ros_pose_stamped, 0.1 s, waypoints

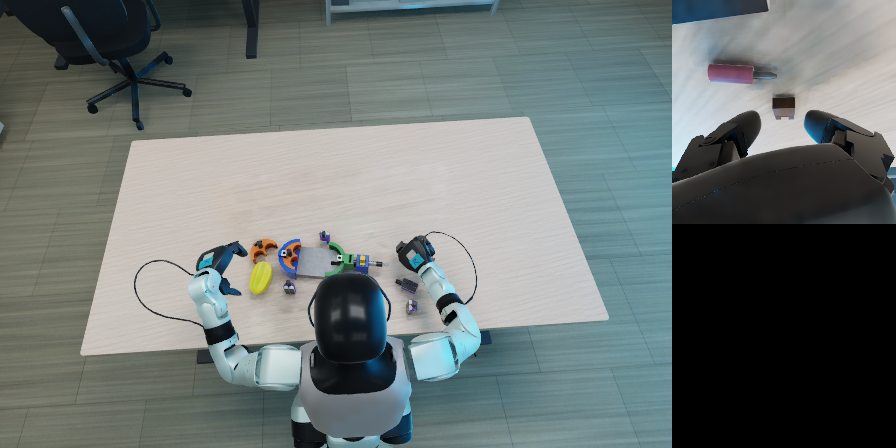R 351 -220 33, 49 -37 -79, 61 79 0, 36, tips -12 59 127, -12 103 125, -47 42 56. L 262 270 174, -4 -49 -87, 100 -8 0, 90, tips 18 27 125, 20 132 131, 46 40 54. Camera -112 27 1105, 47 -1 -88, -5 -100 -2
right_pose: {position: {x: 0.3507, y: -0.2204, z: 0.0333}, orientation: {x: 0.305, y: 0.894, z: -0.103, w: 0.311}}
right_gripper: {position: 0.0358}
right_thumb: {thumb_x: -0.0120, thumb_y: 0.0591, thumb_z: 0.1271}
right_index: {index_x: -0.0118, index_y: 0.1032, index_z: 0.1251}
right_middle: {middle_x: -0.0469, middle_y: 0.0424, middle_z: 0.0556}
left_pose: {position: {x: 0.2615, y: 0.2702, z: 0.1738}, orientation: {x: 0.709, y: 0.657, z: -0.187, w: 0.175}}
left_gripper: {position: 0.0897}
left_thumb: {thumb_x: 0.0183, thumb_y: 0.0266, thumb_z: 0.1249}
left_index: {index_x: 0.0197, index_y: 0.1323, index_z: 0.1306}
left_middle: {middle_x: 0.0458, middle_y: 0.0396, middle_z: 0.0542}

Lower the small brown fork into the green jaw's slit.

right_pose: {position: {x: 0.3499, y: -0.2191, z: 0.0335}, orientation: {x: 0.315, y: 0.893, z: -0.098, w: 0.305}}
right_gripper: {position: 0.0418}
right_thumb: {thumb_x: -0.0120, thumb_y: 0.0595, thumb_z: 0.1270}
right_index: {index_x: -0.0117, index_y: 0.1028, index_z: 0.1250}
right_middle: {middle_x: -0.0469, middle_y: 0.0424, middle_z: 0.0555}
left_pose: {position: {x: 0.2615, y: 0.2700, z: 0.1735}, orientation: {x: 0.709, y: 0.657, z: -0.187, w: 0.173}}
left_gripper: {position: 0.0940}
left_thumb: {thumb_x: 0.0179, thumb_y: 0.0282, thumb_z: 0.1254}
left_index: {index_x: 0.0194, index_y: 0.1307, index_z: 0.1309}
